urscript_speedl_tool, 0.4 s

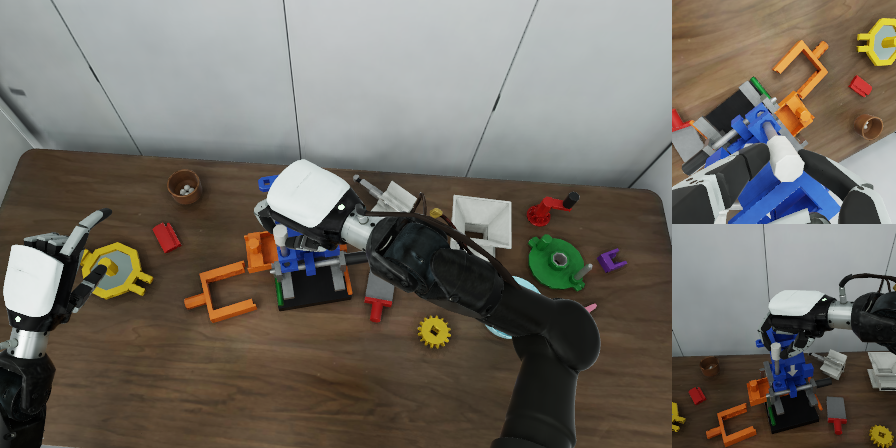R -81 721 333, -25 96 10, -86 -27 43, 19, tips -2 136 179, -6 172 175, -16 123 108, -30 128 112, -51 130 118. L -348 758 332, 52 59 62, 30 -80 52, 93, tips 55 103 169, 52 219 159, 39 129 100, 54 131 101, 76 130 103. Camera 1005, 0 90 44, 100 0 0

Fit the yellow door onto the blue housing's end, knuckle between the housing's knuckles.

speedl(in_tool([0.005, 0.002, -0.008, 0.00, 0.00, 0.00]), a=5) # right
rq_move(255) # right
set_thumb([0.000, 0.000, 0.000]) # right
set_index([0.000, 0.000, 0.000]) # right
set_middle([0.000, 0.000, 0.000]) # right
set_ring([0.000, 0.000, 0.000]) # right
set_little([0.000, 0.000, 0.000]) # right
speedl(in_tool([0.000, 0.000, 0.000, 0.00, 0.00, 0.00]), a=5) # left
rq_move(6) # left
set_thumb([0.000, 0.000, 0.000]) # left
set_index([0.000, 0.000, 0.000]) # left
set_middle([0.000, 0.000, 0.000]) # left
set_ring([0.000, 0.000, 0.000]) # left
set_little([0.000, 0.000, 0.000]) # left
